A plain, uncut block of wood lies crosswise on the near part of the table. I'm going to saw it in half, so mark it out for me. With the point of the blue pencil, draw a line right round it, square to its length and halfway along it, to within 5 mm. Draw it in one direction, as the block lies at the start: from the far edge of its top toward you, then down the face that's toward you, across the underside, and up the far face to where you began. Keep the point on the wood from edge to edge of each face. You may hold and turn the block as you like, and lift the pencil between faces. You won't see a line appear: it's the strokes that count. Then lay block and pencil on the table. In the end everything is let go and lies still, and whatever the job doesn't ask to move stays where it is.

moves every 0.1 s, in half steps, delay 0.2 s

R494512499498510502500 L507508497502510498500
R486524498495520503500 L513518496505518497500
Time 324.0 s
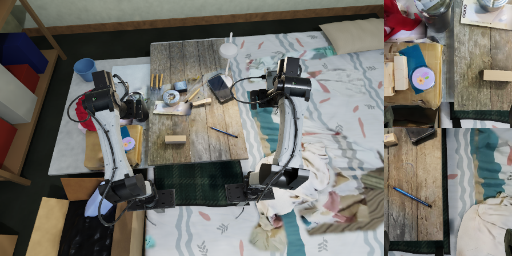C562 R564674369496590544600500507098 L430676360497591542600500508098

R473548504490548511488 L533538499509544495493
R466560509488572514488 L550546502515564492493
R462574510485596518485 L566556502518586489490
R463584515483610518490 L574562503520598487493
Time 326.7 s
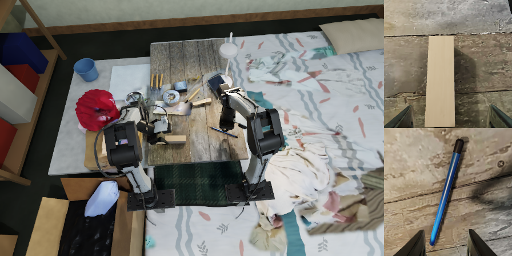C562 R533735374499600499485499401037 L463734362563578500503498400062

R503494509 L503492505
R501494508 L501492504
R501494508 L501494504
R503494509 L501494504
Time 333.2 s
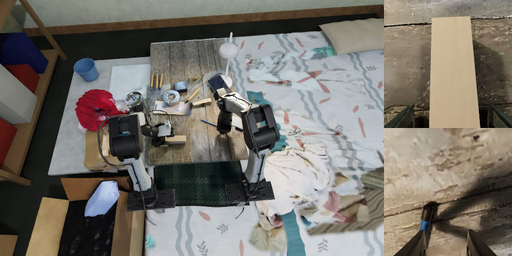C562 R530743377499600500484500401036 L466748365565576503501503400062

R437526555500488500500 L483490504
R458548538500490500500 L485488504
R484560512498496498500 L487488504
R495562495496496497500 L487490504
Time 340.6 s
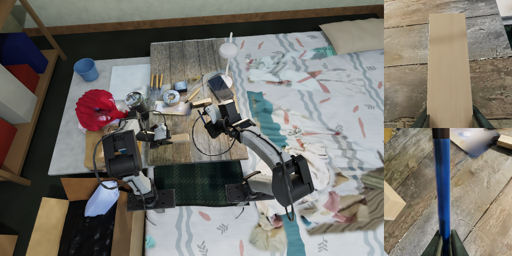C562 R508715366444572541567510574008 L468732357577563514506515401031

R470438455587422489493 L522478489520506489490
R467440451591422489493 L526478488522508489490
R464442444593424490493 L528472490526510490490
R461446437593424490493 L532470491526512490490
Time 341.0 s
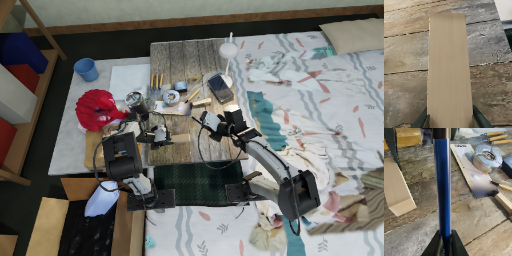C562 R504707362431556545535471589008 L470731357579559517506521402031

R462450433593426488493 L535464493530514490490
R460454429595428488493 L535462493534514491490
R461458423597430490493 L537452494538516490490
R461462421596432492493 L541446494542518490490
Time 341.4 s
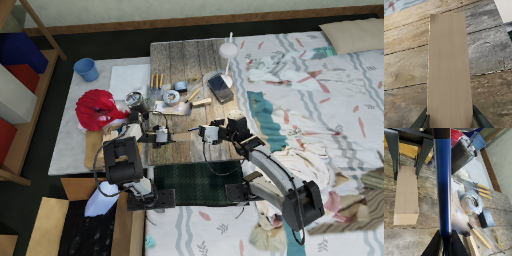C562 R500701356419541542503431572008 L473727358581555521503533406031

R460472415596432492493 L548434493548522491490
R459478413596434492493 L550426491552524490490
R456492416586438493493 L550418487554524490490
R457502423576444495493 L551416483554526490490
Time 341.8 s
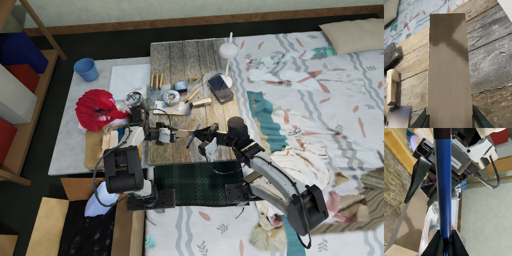C562 R494697348410529533483408535008 L477720360583549526497551414031

R463512448555460494493 L544432478542522492490
R470518469540474492493 L534448479531518493490
R482502485525486498493 L516468488517510496490
R493486491516492502493 L507482497510504498490
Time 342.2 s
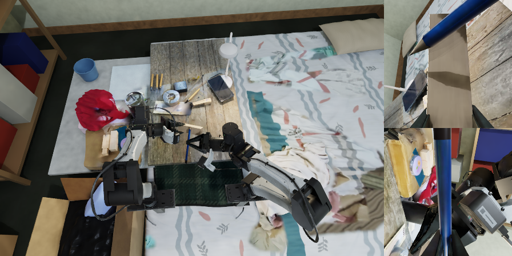C562 R487698338404523517475403492008 L484708361588539529490573433031

R499482494510496503493 L502486498508502499490
R499482492505496505493 L504486499506502499490
R499482492503496505493 L505486497508502499490
R499484492503496505493 L503486496508502499490
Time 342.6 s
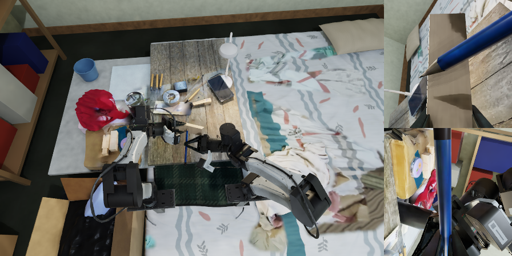C562 R485700337404524514474405482008 L486705360588537529489576436031

R499484492503496505493 L503486496506502499490
R499484492503496505493 L505486497508502499490
R499484492503496505493 L505486497508502499490
R499484492503496505493 L505486497506502499490
R499484494 L503486496506502499490
R499488494 L505486497506502499490
R499492496 L505486497508502499490
R499492496 L503486496506502499490
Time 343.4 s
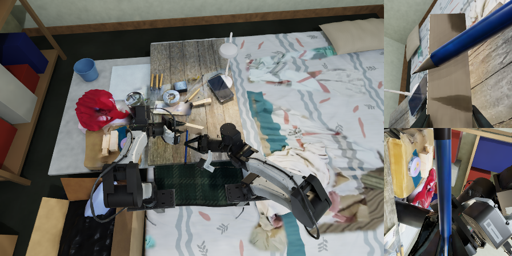C562 R485699336404523514475405480008 L486705360588537529489576436031

R499492496 L503486496506502499490
R499492496 L505486497506502499490
R499492496 L505486497508502499490
R499492496 L503486496508502499490
R499492496 L503486496506502499490
R499494496 L505486497506502499490
R499494496 L505486497508502499490
R498494498 L505486497508502499490
R498494498 L503486496506502499490
R498496498 L503486496506502499490
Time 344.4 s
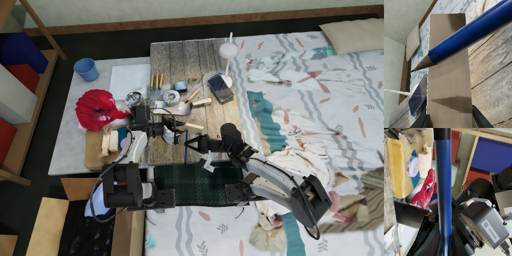C562 R485698336404522514475405480008 L486705360588537529489576436031

R498496498 L505486497506502499490
R498496498 L505486497506502499490
R498496498 L503486496506502499490
R499498504500502500493 L502486498508502499490
R500500510500506498493 L504484499510504500490
R504504517501510496493 L504484501512502498490
R505510521499514494493 L504482503512502498490
R506512525499516492493 L504482503510502498490
R508514526497518491493 L504484499507502497490
R509514524497516491493 L504484499509502497490
R509514524497516491493 L504484499508502499490
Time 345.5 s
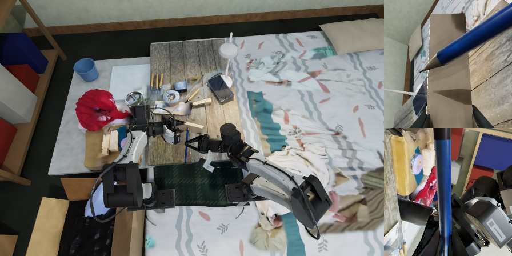C562 R486700337405525517472406482008 L486705361588536530489578439031

R507514517497510493493 L505486497508504499490
R506514511497508493493 L503486496508504499490
R505518505495504493493 L503486496508502499490
R504522501493502493493 L505486497506502499490
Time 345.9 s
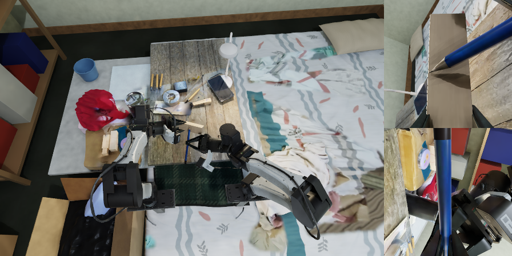C562 R487702339406528521469406484008 L486704362588536530489579440031

R505522497491500493493 L505486497
R505526491487498492493 L505486497505502497490
R505526491487498492493 L505486497505502497490
R505524491487498494493 L505484495507504497490
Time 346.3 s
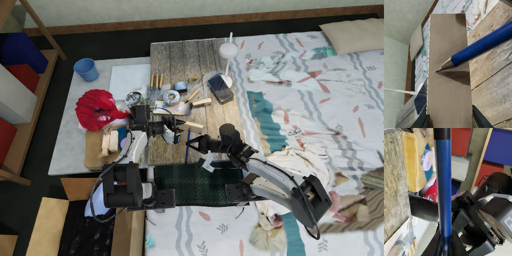C562 R487703339407529520468407485008 L486705362588536530488579440031

R505522491487498494493 L505484495507504497490
R506524489487496494493 L505484495509504497490
R506522489487496494493 L505484495507504497490
R504522486487496494493 L505484495507504497490
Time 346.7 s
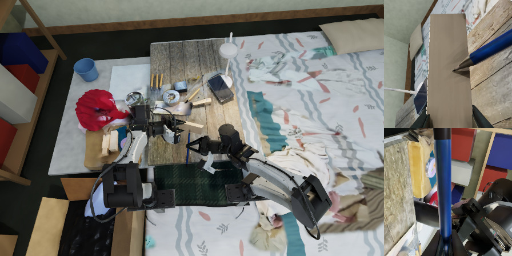C562 R487705337407532516466407487008 L485705362588537531488579440031

R502516486487496494493 L505484495505504497490
R502510486488496496493 L505484495505504497490
R501506482488492498493 L505484495507504497490
R500500476488488500493 L505484495507504497490
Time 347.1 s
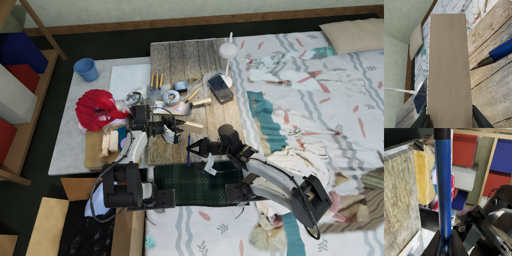C562 R488707334407534512464407491008 L485705362588537531488579440031

R497490469483484506493 L505484495507504497490
R493474469480484513493 L505484495507504497490
R491444480460494524493 L507486495505504497490
R491418493440504533493 L507486495505502495490
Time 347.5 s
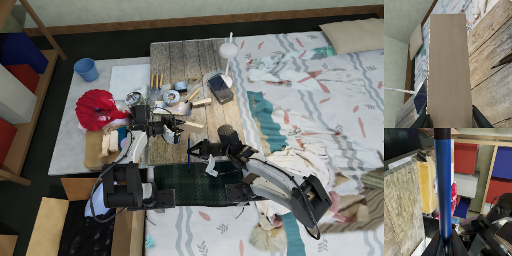C562 R488708331407536506464407494008 L485705362588537531488579440031

R500396516419514538493 L510492498505500495490
R510384540405520540493 L512498498
R523390574391528540493 L514500498501496494490
R531394600383534539493 L516496504501492492490
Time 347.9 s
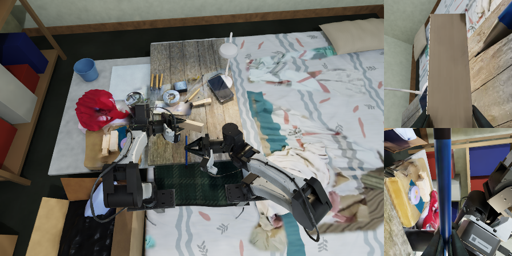C562 R486693331401515501485402514008 L486703364588534532489581443031

R542404626372540541493 L517488509502490488490
R549400643371546547493 L519484511500488484490
R558404650371552553493 L519480509497488481490
R563412655372558557493 L518478503493488479490
